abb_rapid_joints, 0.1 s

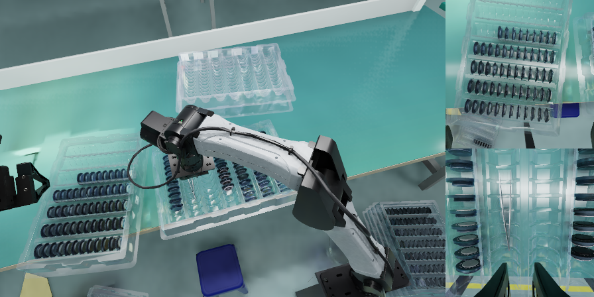R joints 49 131 126 -75 9 46, 339 39 127, 24 4 -97, 4 -100 -3, 20. L joints 12 76 99 -83 6 12, 276 353 316, 50 1 -87, -1 -100 -2, 98. Camera 2 7 699, 56 -9 -82, -23 -97 -6
T_ROB_R: MoveAbsJ [48.8,130.6,126.3,-74.8,9.0,46.0], vmax, fine, tool0;
T_ROB_R: g_MoveTo 20.0;
T_ROB_L: MoveAbsJ [12.3,76.5,99.2,-83.4,5.6,11.6], vmax, fine, tool0;
T_ROB_L: g_MoveTo 98.2;

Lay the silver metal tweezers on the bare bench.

T_ROB_R: MoveAbsJ [50.1,135.2,132.1,-78.4,9.0,47.4], vmax, fine, tool0;
T_ROB_R: g_MoveTo 18.9;
